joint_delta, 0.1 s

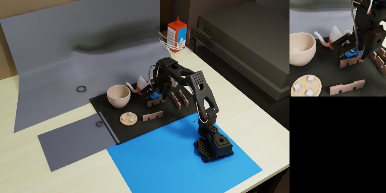R joints -17 40 -33 82 -5, 258 74 29, 2 -1 -100, -99 -15 -2, 7. Camera -517 393 758, 71 -23 -66, -31 -95 0

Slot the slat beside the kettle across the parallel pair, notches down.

R499498503499498513
